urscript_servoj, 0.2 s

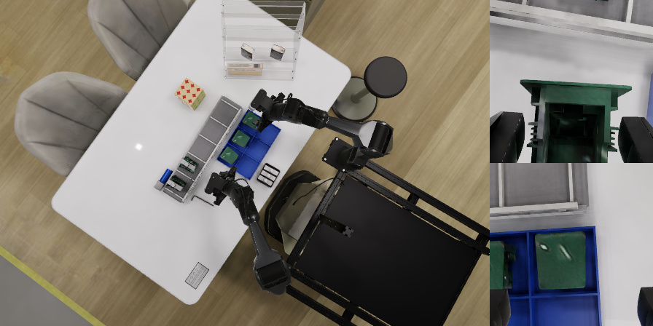R joints 12 96 -82 -3 50 18, 407 -205 178, 43 6 -90, 0 -100 -7, 69. L joints -37 113 -81 31 47 -66, 402 103 89, 49 7 -87, 15 -99 0, 50. Camera 326 31 1187, 3 -4 -100, -83 -56 0
servoj([0.2023, 1.6781, -1.4393, -0.0571, 0.8795, 0.3228]) # right
rq_move(59) # right
servoj([-0.6397, 1.9740, -1.4209, 0.5394, 0.8116, -1.1436]) # left
rq_move(112) # left

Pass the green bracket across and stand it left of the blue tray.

servoj([0.1971, 1.6878, -1.4144, -0.1494, 0.8128, 0.3063]) # right
rq_move(57) # right
servoj([-0.6359, 1.9851, -1.4055, 0.6147, 0.7993, -1.1842]) # left
rq_move(155) # left
